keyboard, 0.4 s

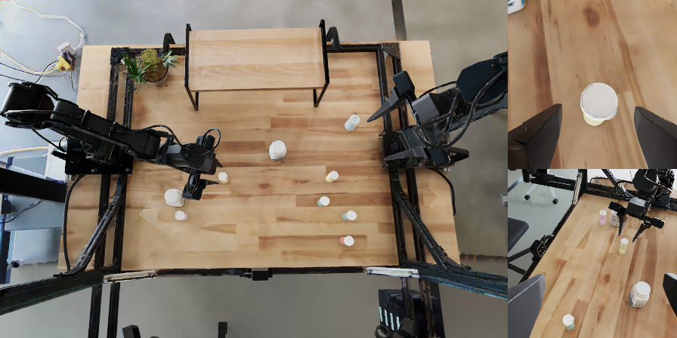R 253 591 192, -79 54 -29, -35 0 94, 80. L -111 911 182, 63 77 -14, -21 -1 -98, 48. Camera 983, 0 98 21, 100 0 0

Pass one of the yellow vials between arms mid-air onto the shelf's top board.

R> a99 f45 w42 k1 e13 j3 x14 L> d10 f14 s2 x39
